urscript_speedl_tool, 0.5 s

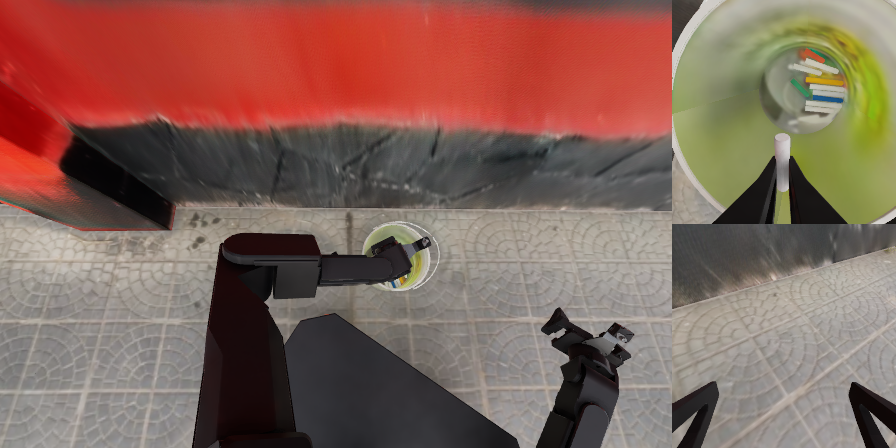R 619 693 -31, 55 53 65, 81 -15 -56, 99. L 162 751 142, 12 97 20, 43 13 -89, 9. Base. Camera 950, 2 95 31, 100 -2 0

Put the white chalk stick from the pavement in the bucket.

speedl(in_tool([0.000, 0.000, 0.000, 0.00, 0.00, 0.00]), a=5) # right
rq_move(2) # right
speedl(in_tool([-0.015, 0.007, 0.124, -0.09, -0.18, 0.00]), a=5) # left
rq_move(255) # left
set_base([0.000, 0.000, 0.000])
